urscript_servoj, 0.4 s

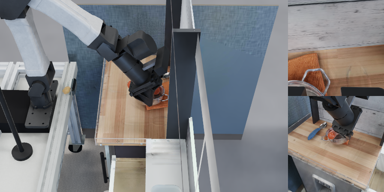R joints -4 85 44 -11 3 2, 334 -32 34, 61 -10 -79, -13 -99 2, 6. Camera 329 -830 881, -1 70 -72, 100 1 0
servoj([-0.0741, 1.4835, 0.7709, -0.1995, 0.0499, 0.0277])
rq_move(234)

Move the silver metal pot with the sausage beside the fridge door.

servoj([-0.0838, 1.4544, 0.8032, -0.1739, 0.0340, 0.0336])
rq_move(255)
